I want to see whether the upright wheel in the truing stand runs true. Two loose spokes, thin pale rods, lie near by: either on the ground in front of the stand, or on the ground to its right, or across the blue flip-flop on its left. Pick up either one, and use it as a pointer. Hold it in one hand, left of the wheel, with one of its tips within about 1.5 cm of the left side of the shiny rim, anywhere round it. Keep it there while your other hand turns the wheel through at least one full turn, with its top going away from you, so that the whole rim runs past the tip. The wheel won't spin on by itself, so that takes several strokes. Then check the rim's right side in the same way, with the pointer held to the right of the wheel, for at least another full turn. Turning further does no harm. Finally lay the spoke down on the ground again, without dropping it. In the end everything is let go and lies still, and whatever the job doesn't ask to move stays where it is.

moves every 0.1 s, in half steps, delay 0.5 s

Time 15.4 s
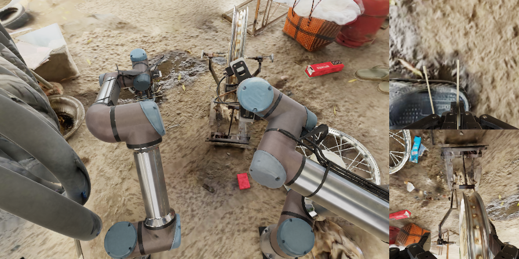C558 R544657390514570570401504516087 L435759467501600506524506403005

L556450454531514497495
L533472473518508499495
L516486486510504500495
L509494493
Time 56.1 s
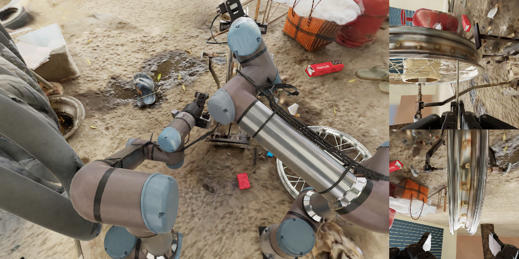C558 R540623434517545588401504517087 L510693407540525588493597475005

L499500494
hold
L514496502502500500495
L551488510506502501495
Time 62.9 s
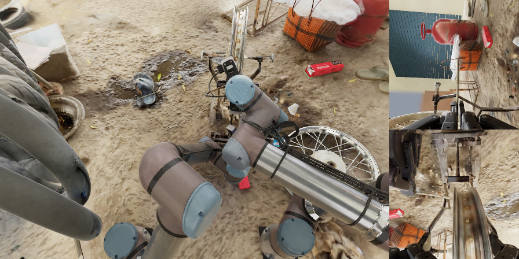C558 R540666409515567572401504517087 L565690399537505593502600494005

R521388621517500497500
R522396627517500497500
R506382590525500496500
R488364551535500494500
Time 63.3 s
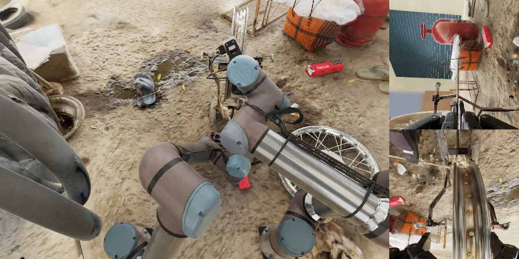C558 R541650417515563576401504516087 L565690399537505593502600494005

R484386522531500495500
R500500500500500500500
R500500500
R504520499494500501500
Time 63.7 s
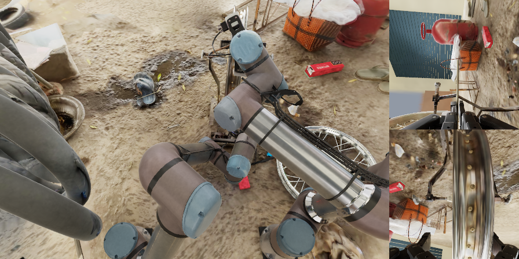C558 R542637431516557580401504516088 L565690399537505593502600494005

R504520499494500501500
R504514499
R496470501508500499500
R489432504521500497500
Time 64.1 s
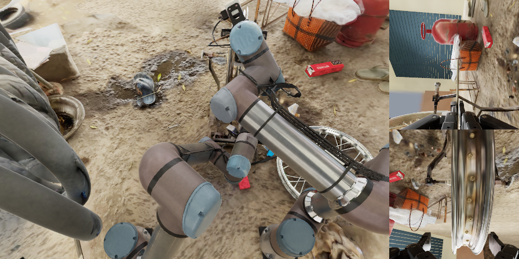C558 R542631433516553583401504517087 L565690399537505593502600494005

R489430504521500497500
R489440504518500499500
R493462503510500500500
R498478502
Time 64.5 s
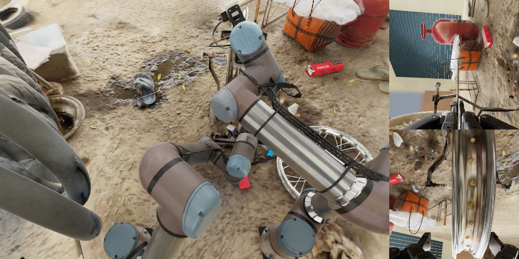C558 R542633433516555582401505516087 L565690399537505593502600494005

R498488502
R498494502
R498496502
hold
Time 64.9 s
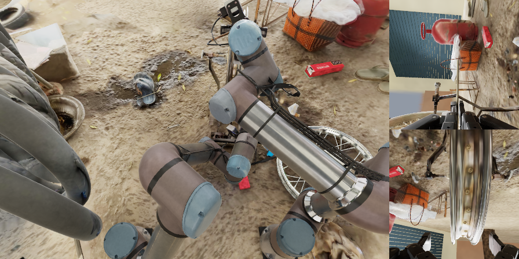C558 R541626433517548586402504517087 L565691399537505593502600494005

hold
hold
hold
hold
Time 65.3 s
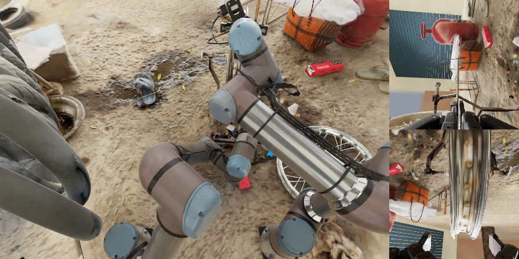C558 R541624433517547587402504517087 L565691399537505593502600494005

R496524489498500500500
R486586461488498502500
R476672419475496506500
R478754373464498508500
R483722388468498507500
R495756364465500506500
R502688397473502504500
R514698389471502503500
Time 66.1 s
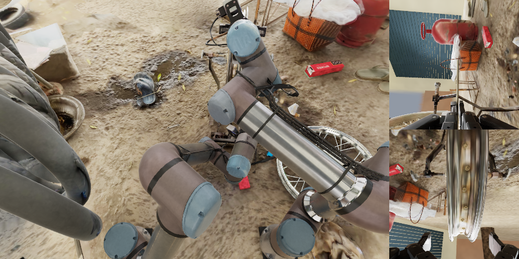C558 R539630431516550585401504516087 L565691399537505593502600494005

R517668404475504502500
R516626426482502501500
R512582451490502500500
R509546471
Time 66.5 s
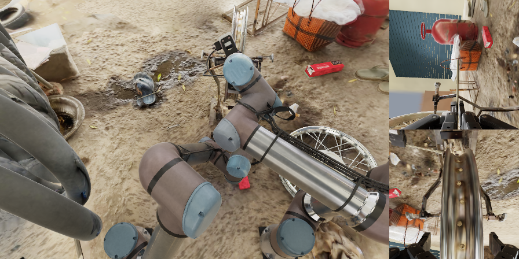C558 R537658417514562578401503515087 L565691399537505593502600494005

R504522485
R503512492
R503506496
R502504498
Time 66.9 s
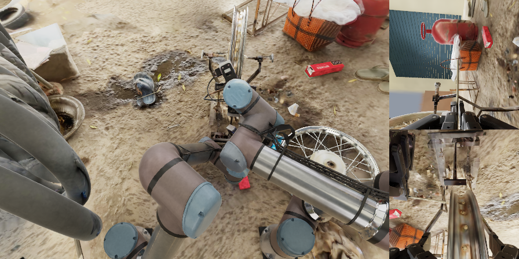C558 R539677407514569571401504516087 L565691399537505593502600494005

hold
hold
hold
hold
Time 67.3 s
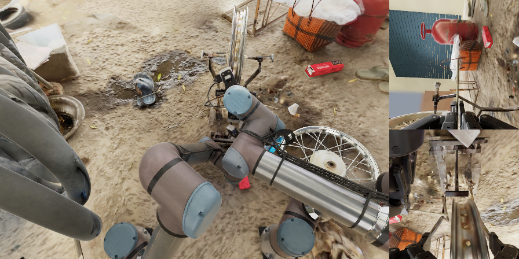C558 R539679405514569571401505516087 L565691399537505593502600494005

R505490507
R506480513
R508474515
R505470517
R504458515
R502444512502500498500
R501414520506500499500
R502388529509500497500
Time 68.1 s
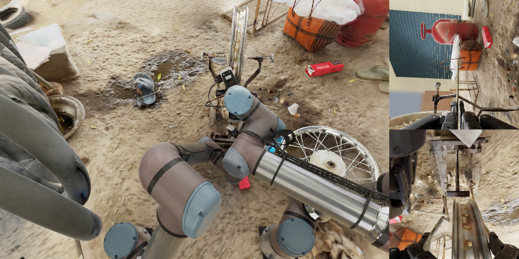C558 R540678406514569571401504516087 L565691399537505593502600494005

R503370543512500498500
R506358554513500496500
R509358570515500496500
R511362581515500496500
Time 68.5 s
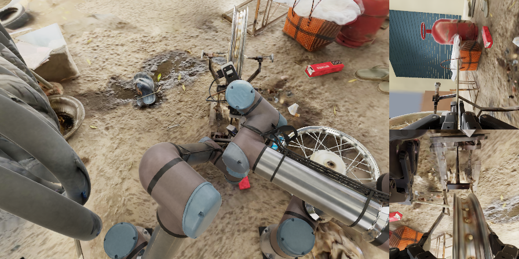C558 R540673407514569571401504516087 L565691399537505593502600494005

R515370598515500496500
R517378608515500496500
R519390621515500496500
R520398627515500496500
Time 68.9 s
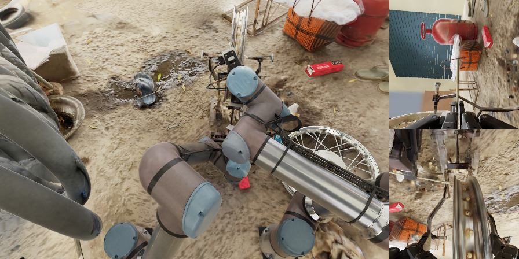C558 R540658412515565575401504516087 L565691399537505593502600494005

R504384590525500496500
R486366550535500494500
R482388521531500495500
R481418505525498496500
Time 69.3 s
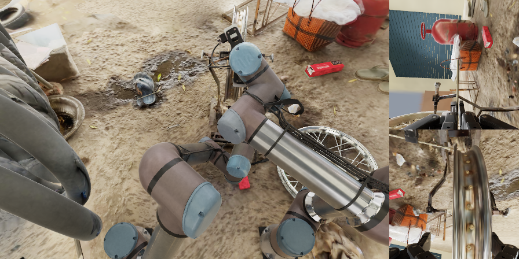C558 R541642424515560578401504516088 L565691399537505593502600494005

R486452500514498498500
R492476501508498499500
R496486499
R498492500
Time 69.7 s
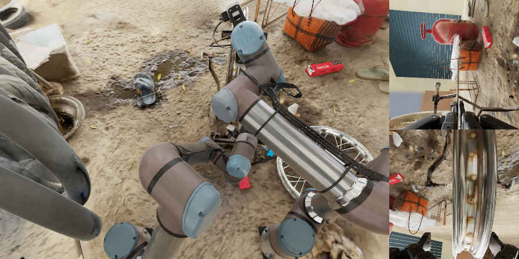C558 R542628434516551585401504516087 L565691399537505593502600494005

R500496500
hold
hold
hold
